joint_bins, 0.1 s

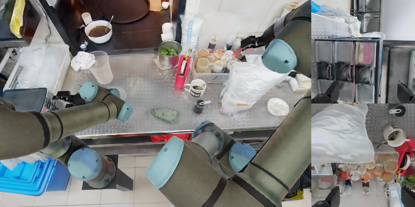R joints 45 -128 111 -96 -70 -40, 372 -368 420, 50 0 -87, 1 100 0, 88. L joints 53 -95 141 -71 -35 -70, 319 514 155, 7 97 -23, 0 23 97, 88. Camera -140 19 920, 49 1 -87, -3 -100 -2

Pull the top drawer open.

128 128 128 128 128 128 255 127 131 129 130 131 124 255
